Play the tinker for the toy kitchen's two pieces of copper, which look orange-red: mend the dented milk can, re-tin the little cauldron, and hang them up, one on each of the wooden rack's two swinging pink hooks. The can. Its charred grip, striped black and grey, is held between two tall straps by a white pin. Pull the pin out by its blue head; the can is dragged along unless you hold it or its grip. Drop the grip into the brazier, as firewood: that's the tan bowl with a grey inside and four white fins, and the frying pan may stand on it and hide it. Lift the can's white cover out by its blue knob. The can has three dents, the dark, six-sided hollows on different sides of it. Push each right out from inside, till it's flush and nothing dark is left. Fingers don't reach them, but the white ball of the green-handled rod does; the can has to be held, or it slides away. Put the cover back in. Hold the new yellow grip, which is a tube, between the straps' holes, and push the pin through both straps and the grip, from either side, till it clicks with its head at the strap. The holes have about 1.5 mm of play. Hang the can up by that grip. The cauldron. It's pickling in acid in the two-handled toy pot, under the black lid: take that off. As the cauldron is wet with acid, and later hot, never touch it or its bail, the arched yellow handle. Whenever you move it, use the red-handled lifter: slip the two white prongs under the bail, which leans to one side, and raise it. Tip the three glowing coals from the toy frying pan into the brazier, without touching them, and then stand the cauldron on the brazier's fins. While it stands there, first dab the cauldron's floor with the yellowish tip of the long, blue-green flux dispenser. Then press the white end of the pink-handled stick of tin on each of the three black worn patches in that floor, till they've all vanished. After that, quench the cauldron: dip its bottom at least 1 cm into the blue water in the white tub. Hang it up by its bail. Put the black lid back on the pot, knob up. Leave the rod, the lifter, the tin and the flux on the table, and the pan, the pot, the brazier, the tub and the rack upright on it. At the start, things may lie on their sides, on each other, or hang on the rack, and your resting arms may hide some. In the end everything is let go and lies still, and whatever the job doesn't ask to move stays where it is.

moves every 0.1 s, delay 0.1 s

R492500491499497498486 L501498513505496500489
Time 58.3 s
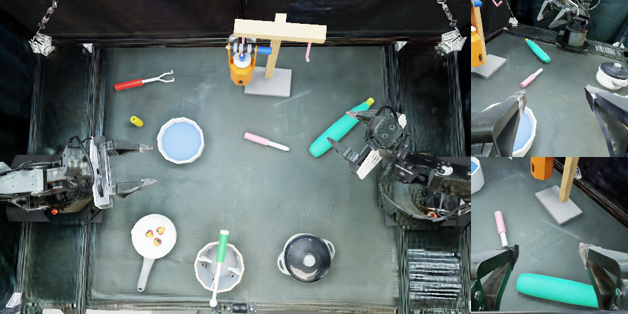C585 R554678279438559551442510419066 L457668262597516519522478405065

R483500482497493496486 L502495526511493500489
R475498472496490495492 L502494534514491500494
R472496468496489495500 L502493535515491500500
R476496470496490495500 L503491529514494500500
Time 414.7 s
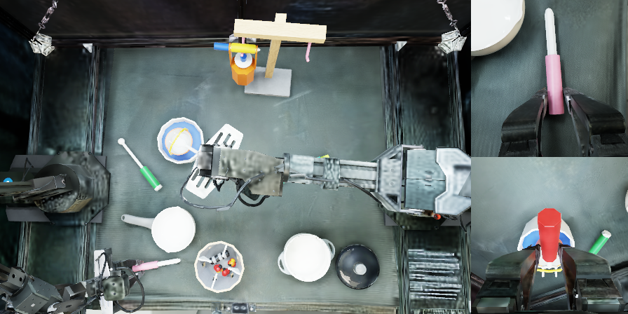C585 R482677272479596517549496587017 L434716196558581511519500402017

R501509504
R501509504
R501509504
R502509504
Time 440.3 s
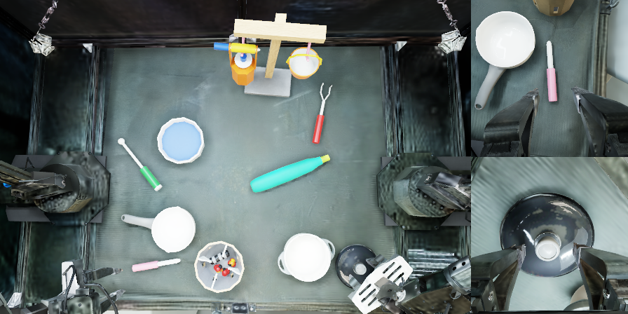C585 R582710202499600505574498567051 L432687196558581511519500402036

hold
hold
hold
hold
R499499499500500500460
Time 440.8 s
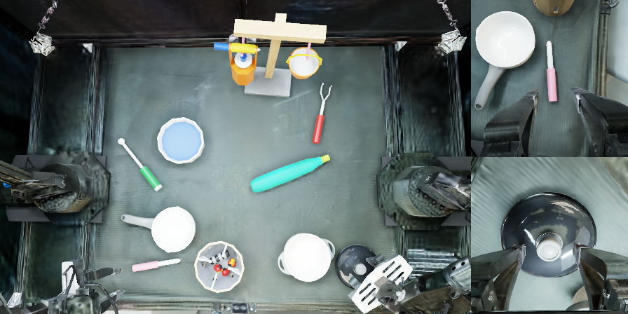C585 R582710202499600505574497568051 L432687196558581511519500402036

R500500501500499500460
R500500500500499500463
R500500500500500500475
R500499500500500500475
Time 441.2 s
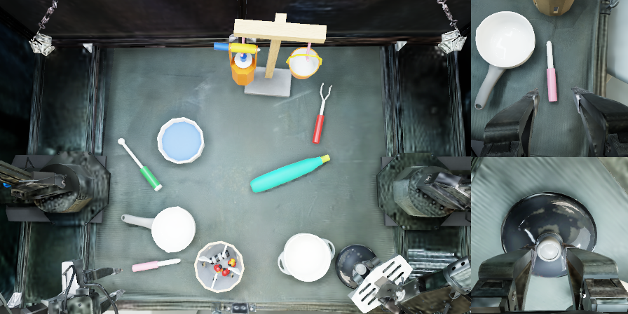C585 R582710202499600505574497568025 L432687196558581511519500402036

R500500500500500500475
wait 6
R500486500
R500472500
R491455497
R483447496
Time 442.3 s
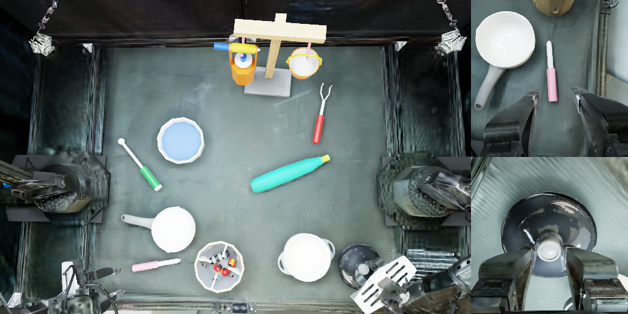C585 R582705203500600506573496568025 L432687196558581511519500402036

R470448498
R459451501
R456464505
R457475508
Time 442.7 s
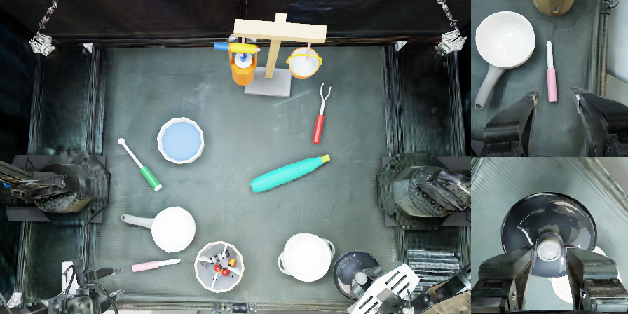C585 R572689202499600506573497569025 L432687196558581511519500402036

R461482508
R461491510
R463498511
R467502512
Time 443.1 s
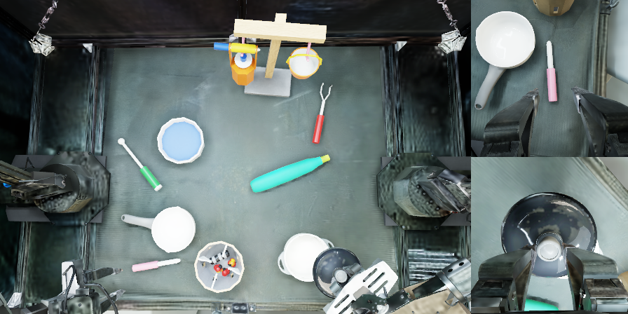C585 R559684205499600506573496569025 L432687196558581511519500402036

R472501509
R479504507
R485506505
R487507504
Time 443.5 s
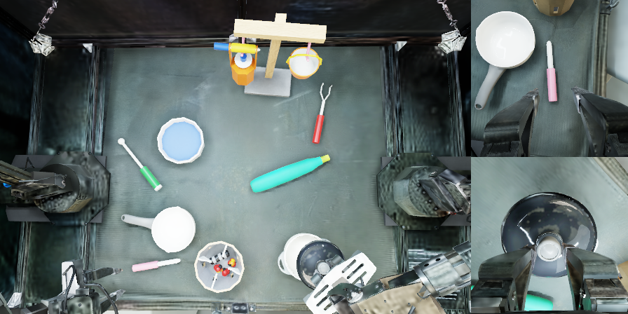C585 R551686208500600506573496568025 L432687196558581511519500402036

R489506503
R491505503
R493503503
R493504504
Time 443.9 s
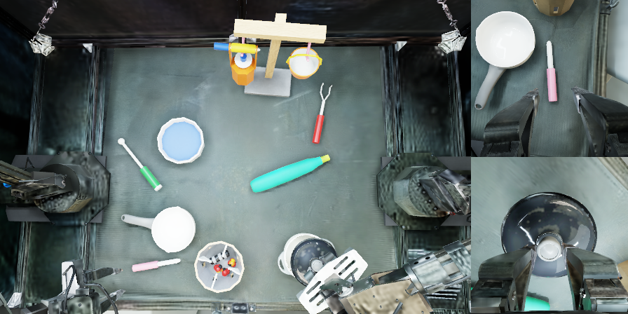C585 R548689209499600506573497568025 L432687196558581511519500402036

R493504504
R494504504
R496502503
R498500502
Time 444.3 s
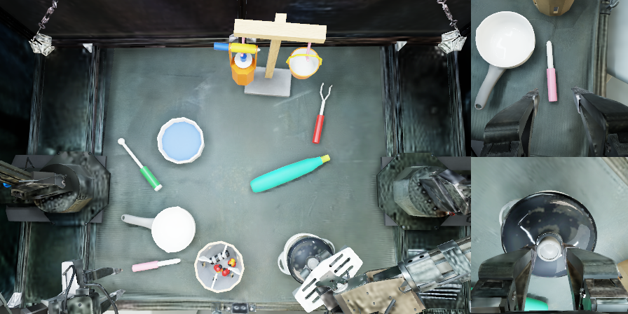C585 R547691210499600506573497568025 L432687196558581511519500402036

R498499502
R499499502
R499499502
hold
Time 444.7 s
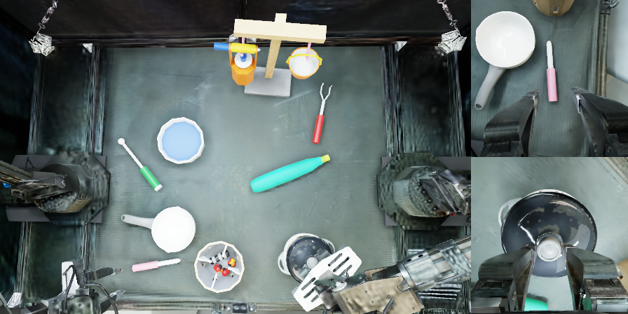C585 R546691210499600505573497568025 L432687196558581511519500402036

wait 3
R499503500
R499507500
R500510499
R501510499
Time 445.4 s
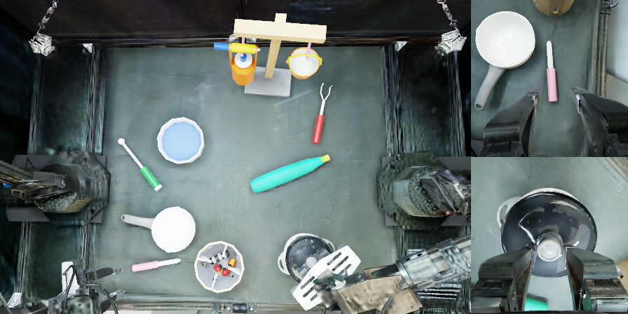C585 R546692210499600505574498568025 L432687196558581511519500402036

R501510499
R501510500
R501510500
R500506500
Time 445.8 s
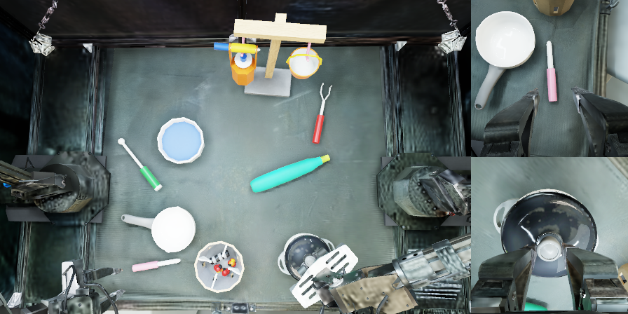C585 R546695210499600505574498568025 L432687196558581511519500402036

R501504500
R501503499
R501503500
R501502499
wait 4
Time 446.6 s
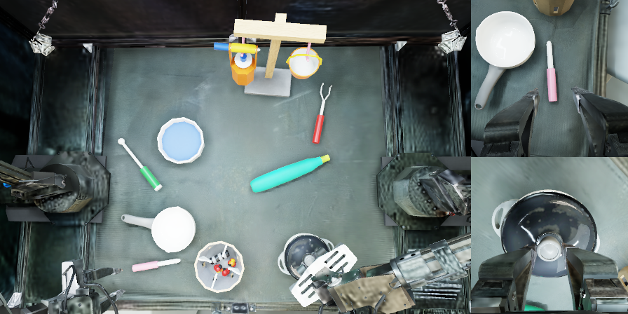C585 R546696210499600505574497568025 L432687196558581511519500402036

R500501499500500501520
R501501500500500500520
R501500501500500500516
hold
hold
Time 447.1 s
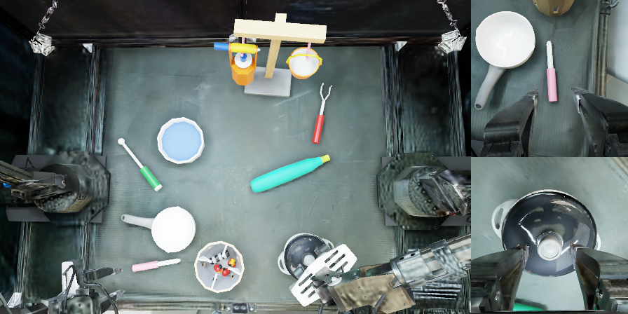C585 R546696210499600505574497568044 L432687196558581511519500402036

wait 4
R499485500
R500472499
R502454501
R505445502
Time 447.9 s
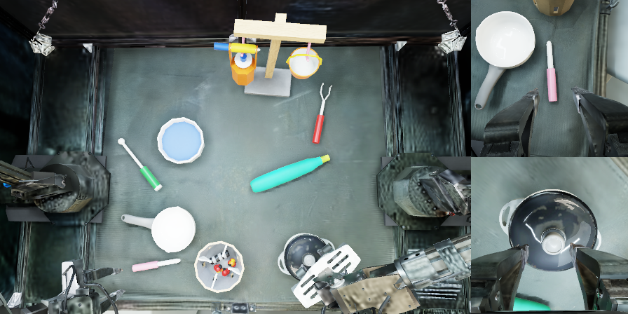C585 R547691211500600506574496568044 L432687196558581511519500402036

R509458505
R511477506
R510488505
R510494505
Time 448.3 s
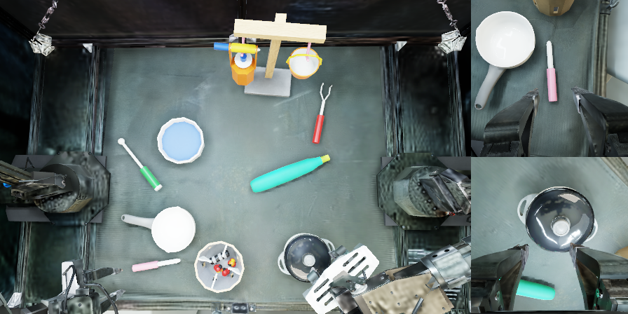C585 R550679213499600505574497568044 L432687196558581511519500402036

R509497505
R508498504
R507497504
R507497503
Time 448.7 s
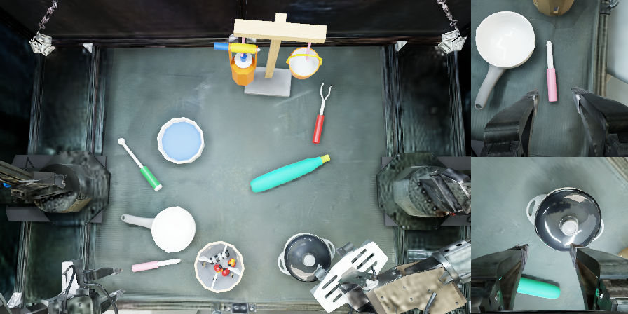C585 R554678215498600505574498568044 L432687196558581511519500402036

R507498503
R504499501
hold
hold
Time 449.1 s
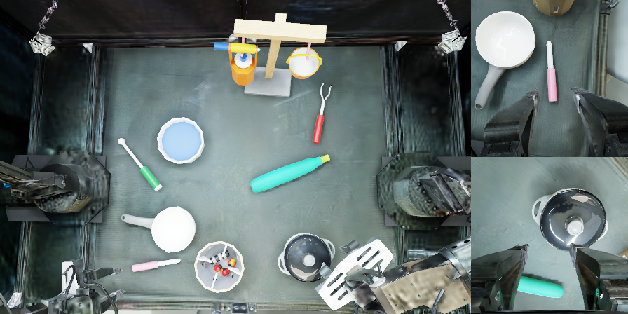C585 R555677216498600505574498568044 L432687196558581511519500402036

hold
hold
hold
hold
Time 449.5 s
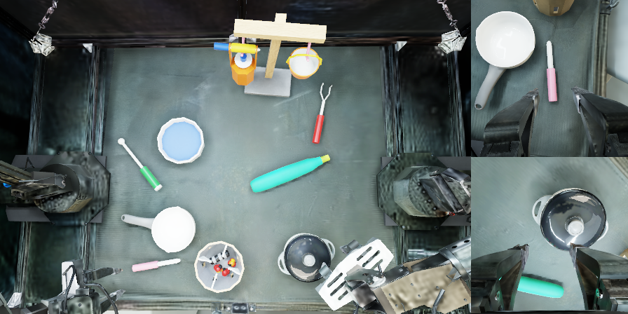C585 R555677216499600505574498568044 L432687196558581511519500402036

hold
hold
hold
hold
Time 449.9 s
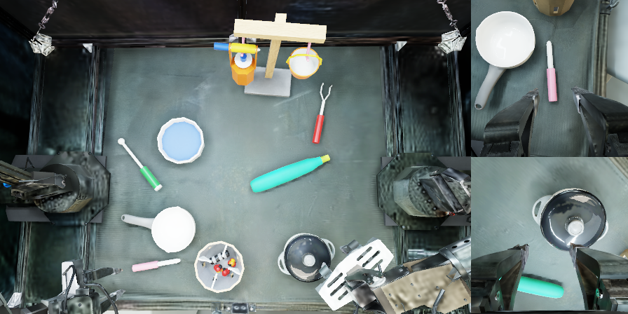C585 R555677216499600505574498568044 L432687196558581511519500402036

hold
hold
hold
hold
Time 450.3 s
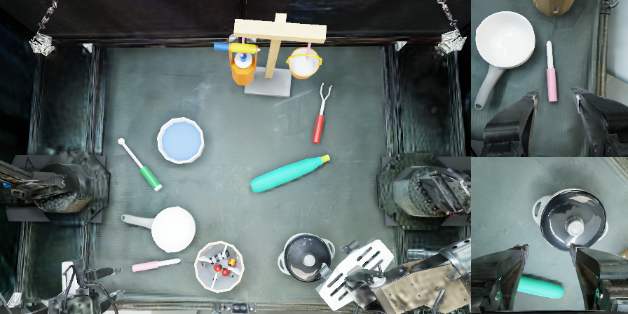C585 R556677216499600505574498568044 L432687196558581511519500402036

done
